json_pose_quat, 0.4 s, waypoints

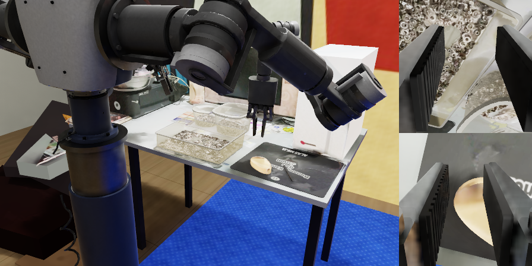R 438 -313 111, 10 5 -99, 22 -97 -2, 20. L 449 87 197, 14 -28 -95, 90 44 0, 30. Camera -541 -698 539, 78 50 -39, 54 -84 0
{"right": {"position": [0.438, -0.313, 0.111], "rotation": [0.018, -0.992, -0.112, -0.052], "gripper": 0.020}, "left": {"position": [0.449, 0.087, 0.197], "rotation": [0.134, 0.522, 0.838, -0.082], "gripper": 0.030}}

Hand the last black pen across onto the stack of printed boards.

{"right": {"position": [0.424, -0.420, 0.051], "rotation": [-0.003, -0.950, -0.312, 0.000], "gripper": 0.022}, "left": {"gripper": 0.032}}
